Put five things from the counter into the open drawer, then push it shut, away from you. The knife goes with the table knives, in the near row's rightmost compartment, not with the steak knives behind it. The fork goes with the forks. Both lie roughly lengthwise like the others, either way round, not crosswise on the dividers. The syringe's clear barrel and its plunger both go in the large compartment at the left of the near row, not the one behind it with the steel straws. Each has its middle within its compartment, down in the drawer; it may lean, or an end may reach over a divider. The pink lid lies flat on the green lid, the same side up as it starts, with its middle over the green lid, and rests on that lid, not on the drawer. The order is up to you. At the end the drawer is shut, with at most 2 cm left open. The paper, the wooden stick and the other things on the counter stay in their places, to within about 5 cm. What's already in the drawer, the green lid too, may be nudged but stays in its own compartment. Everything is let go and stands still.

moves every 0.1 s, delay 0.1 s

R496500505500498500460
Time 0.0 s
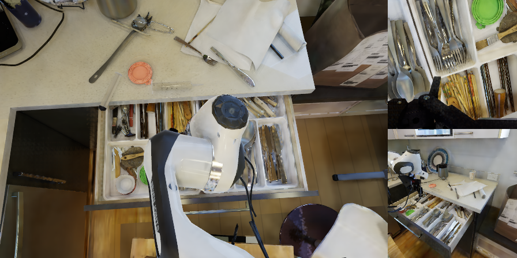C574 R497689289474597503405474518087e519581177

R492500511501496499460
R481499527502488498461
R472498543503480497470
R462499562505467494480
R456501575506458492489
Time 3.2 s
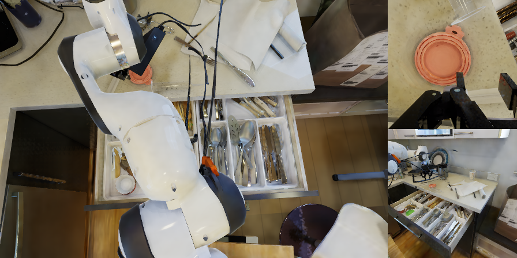C574 R450692353496600502460500408038e499617242

R502546507498479496500
R500550509499481497500
R498549511500486499500
R497537511501492500500
R497526510502496501500
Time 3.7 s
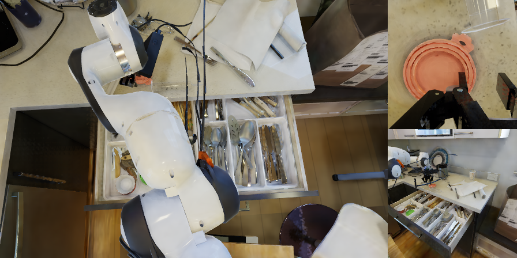C574 R451710354501600498479498402038e498623245

R497514508502498501500
R497506506
R498502504
R498500504
R498500504
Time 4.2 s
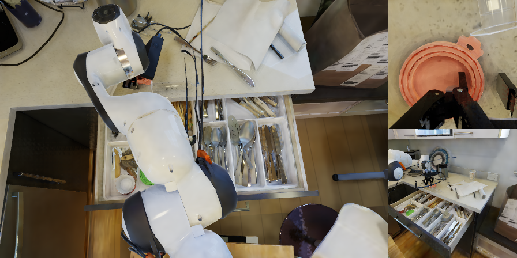C574 R451713355501600498481498402038e497626247

R498500503
R498500503502500501461
R498500503502500501461
R499501502501500501465
R500501500501500501474
R500502499500500501484
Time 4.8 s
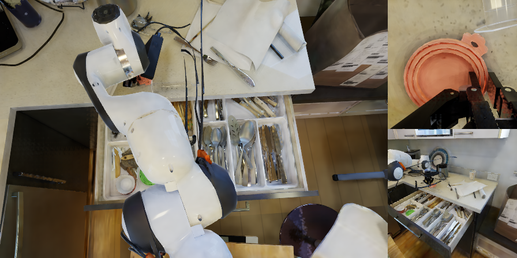C574 R450713356500600500481500402015e497626247

R501502499500500501485
R501502498500500500485
R501502498500500500485
R501502498
R501502498
R501502498
R501501498
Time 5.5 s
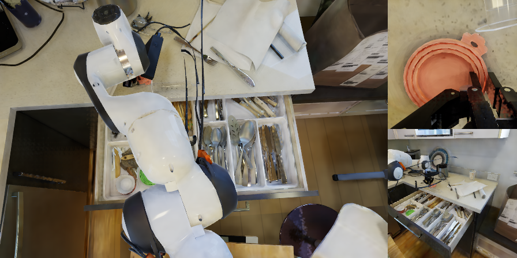C574 R450713356500600500481500402015e498625247

R498500501
R494498504
R494485504
R493471505
R494460499
R496452492
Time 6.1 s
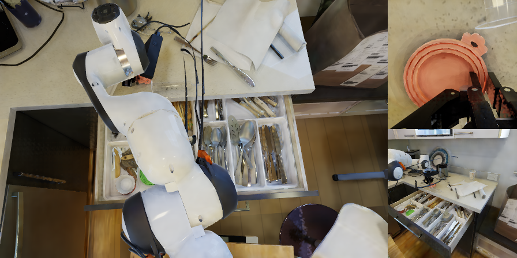C574 R449710356499600501481500402015e498624246

R498458487
R500465484
R500476485
R501485487
R501490490
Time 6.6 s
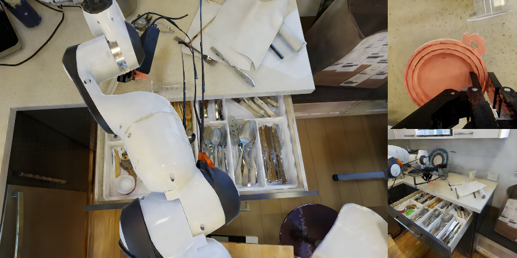C574 R449701354500600502482502402015e498620244

R500491492
R500491494
R500489495
R500490495
R499492496
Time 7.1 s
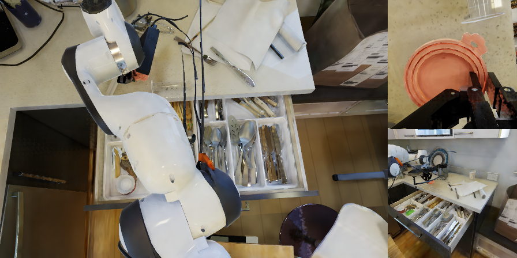C574 R449699353500600500482500402015e498619243

R498495498
R498499499
R498502501
R499502501
R500502502
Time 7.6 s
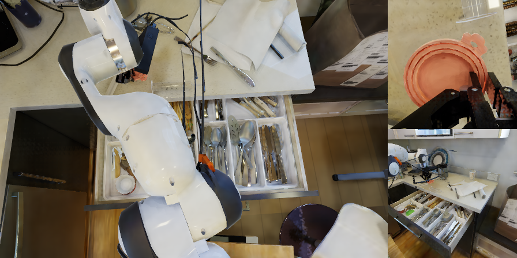C574 R449698352500600500481500402015e498618243

R500502502
R500502502
R500502502
R499502502
R499502502
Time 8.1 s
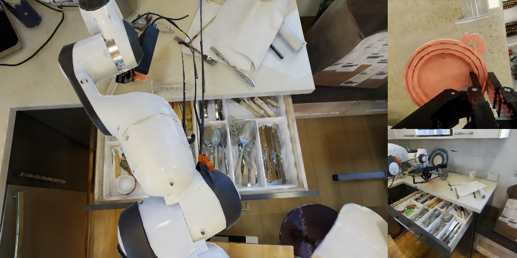C574 R449698352500600500481500402015e498618243

R499502502
R499501502
R499500502
R499500502
R499499503
R499499503
R499500496
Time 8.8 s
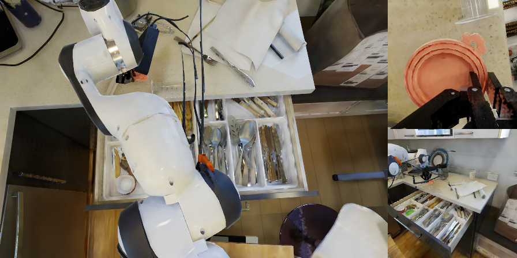C574 R449698352500600500481500402015e498618242

R500500489
R501501470500506501490
R502502451500513500490
R506500426500525500490
R509497407500535499490
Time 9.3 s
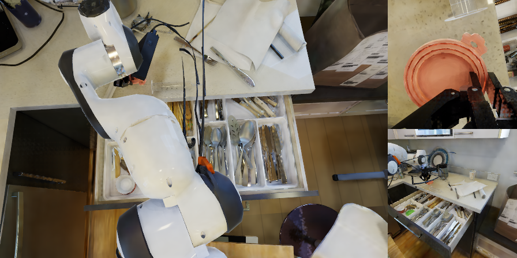C574 R447700346498600500470499405015e499612237

R513497395499544498490
R518499389499550498490
R520506390500553498490
R521513394501554498490
R521525398501554499490
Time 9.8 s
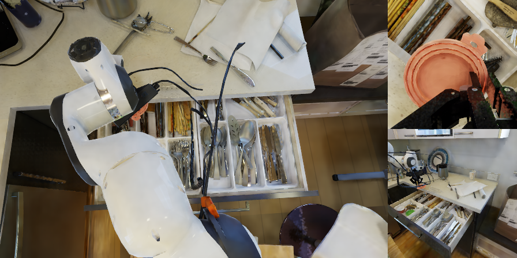C574 R446702316499600498420498440015e501595219

R519533401501554499490
R518547410501552499490
R518556418501550499490
R516568432501541499490
R515575444501533499490
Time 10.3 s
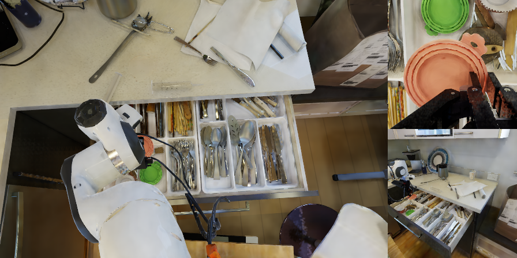C574 R449719288499600499400499502015e503589208

R513575459501520499490
R511575471501510499490
R510563482501503499490
R508551488
R506536492
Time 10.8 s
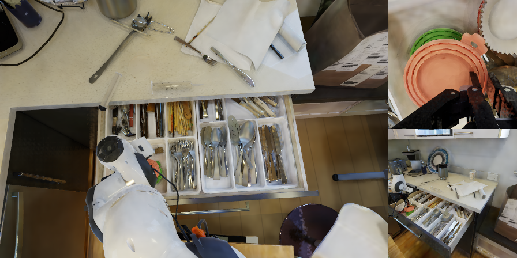C574 R451744279498600499402498521015e498593214

R505525493
R503513494
R502506495
R502502495501498498515
R503501495501498498515
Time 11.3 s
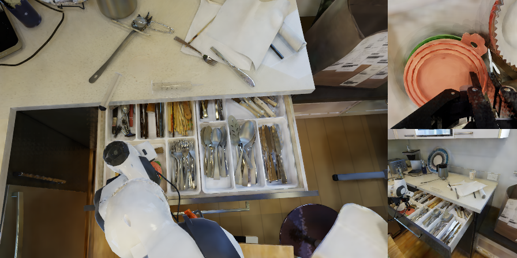C574 R451750279498600499402498521015e496597219

R503501494500497498515
R504502493500497499508
R504502493
R504501493
R503501494
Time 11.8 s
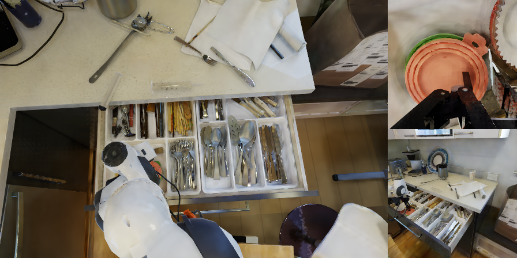C574 R452750278499600500402499519030e495597219

R502499496
R501498498
R500498499
R500497500
R500497500
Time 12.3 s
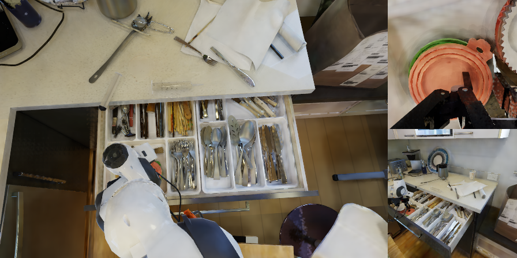C574 R452751277499600499402500519030e496597219

R500497500
R500497499
R500498499
hold
hold
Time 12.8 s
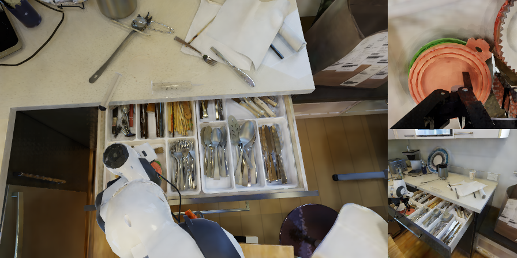C574 R452750277499600500402499519030e496596219

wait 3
R500494500
R500488500
R500470501
R501454501
R500435506499502499500
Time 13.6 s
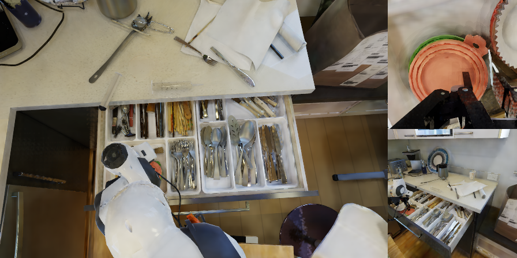C574 R451745278499600501402499519030e498593215

R498421510499503499500
R494416520498504500526
R489416528498505501526
R484423539497506501523
R481432548497506501513
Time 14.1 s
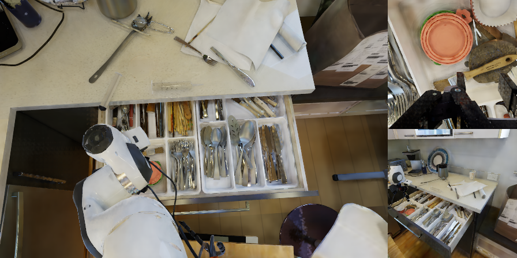C574 R451716286500600503403500524051e505586204

R476444558497507501505
R473453566496508501500
R469465574496508501500
R466475581495508501500
R465486587495508501500
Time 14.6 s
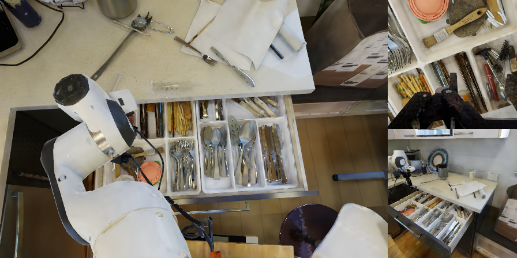C574 R445693307500600504405499532056e504589208

R464493591495507501500
R465500586496505500500
R466504580496504500500
R471508562496502500500
R476509548497501500500
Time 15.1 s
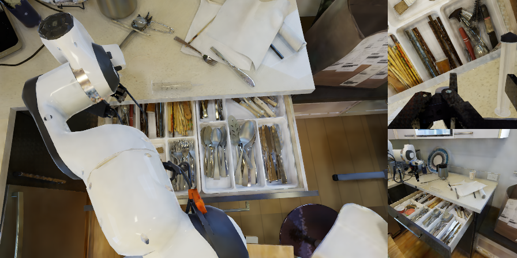C574 R437688334499600502408499539056e496602227

R481509531
R485508518
R488506510
R490506505
R491506503
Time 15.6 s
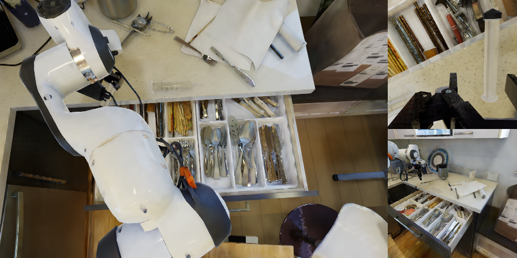C574 R434688341499600501408498540056e492611235

R491507502
R491506503
R493502504
R496498504
R498496502
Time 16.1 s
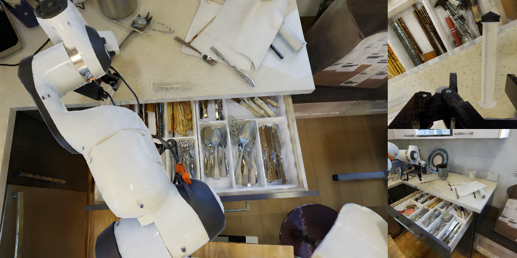C574 R432691341500600500408500539056e490614236

R500496501
R500497499
R500499498
R500500497
R500501497
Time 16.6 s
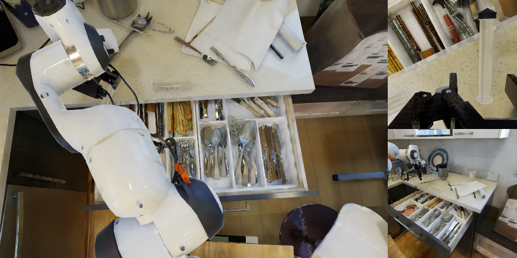C574 R432690342500600500408500540056e490615237

R501500498
R501500498
R501501498
R501500498
R501501498
R501500498
R500504500500499500492
R498506502500499500492
R496512504500498500494
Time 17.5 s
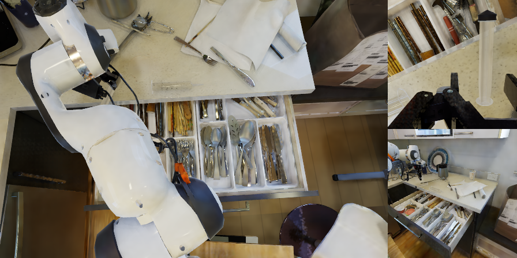C574 R432691341500600499408500539048e490615237

R493516507
R491522509500498500500
R489526511501497500500
R488527514502497501500
R488526516503497501500
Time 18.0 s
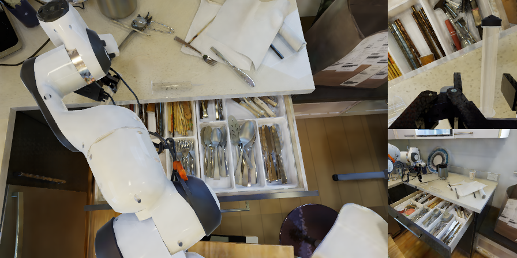C574 R430698341500600497407501536048e489618238

R489525516503497501500
R489524516503497501500
R490522516503498501500
R491521516
R492519516
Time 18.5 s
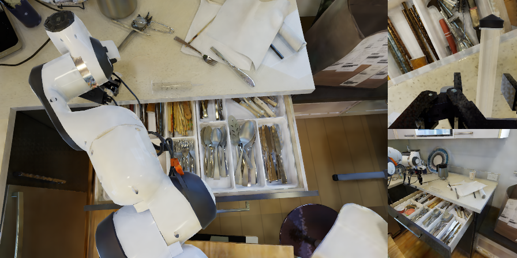C574 R429707342500600497406501534048e487622240

R492517515
R493514514
R493512514
R494509513
R494507512
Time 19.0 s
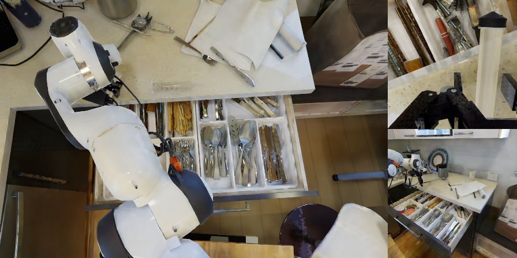C574 R428712343500600497406501534048e487625242

R495506511
R495505510
R496503510
R497503509
R497502509
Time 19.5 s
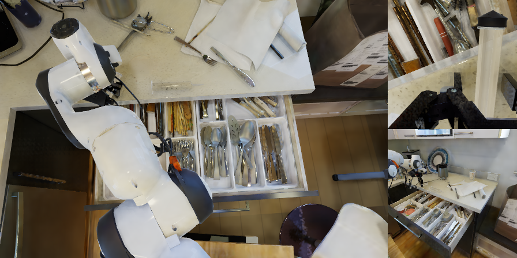C574 R427713344500600498406500534048e486625242

R497502509
R497502508502499500460
R497502508502499500460
R497502508502500500460
R498502507502500499464
R499501505501500499474
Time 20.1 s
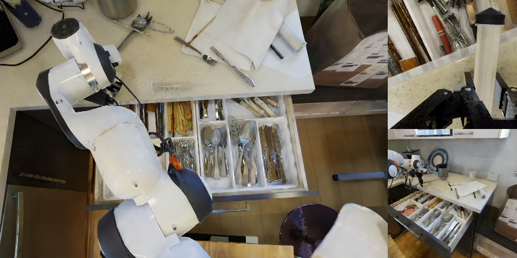C574 R427713345499600499406499533020e486626242

R500501504501500499480
R501501502500500499480
R501501500500500499480
R502501499
R502501498
